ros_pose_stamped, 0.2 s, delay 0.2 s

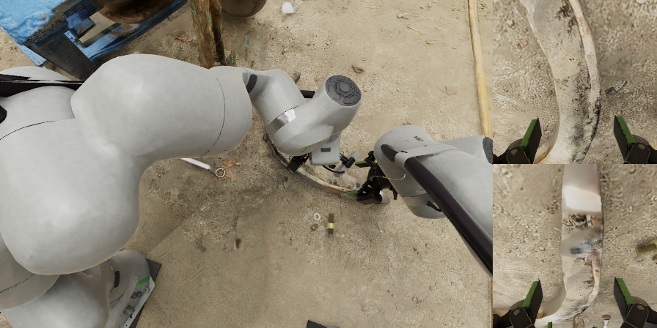R 463 -234 84, 1 35 -94, -100 4 0, 87. L 483 -76 86, 0 0 -100, -93 37 0, 88. Camera 164 -6 838, 31 10 -95, 33 -95 0
right_pose: {position: {x: 0.4629, y: -0.2336, z: 0.0845}, orientation: {x: -0.683, y: 0.708, z: 0.125, w: 0.129}}
right_gripper: {position: 0.0874}
left_pose: {position: {x: 0.4834, y: -0.0758, z: 0.0857}, orientation: {x: 0.561, y: -0.828, z: -0.002, w: 0.001}}
left_gripper: {position: 0.0875}

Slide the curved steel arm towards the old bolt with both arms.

right_pose: {position: {x: 0.4588, y: -0.2334, z: 0.0687}, orientation: {x: -0.684, y: 0.708, z: 0.125, w: 0.128}}
right_gripper: {position: 0.0873}
left_pose: {position: {x: 0.4803, y: -0.0755, z: 0.0707}, orientation: {x: 0.558, y: -0.830, z: -0.001, w: 0.000}}
left_gripper: {position: 0.0876}
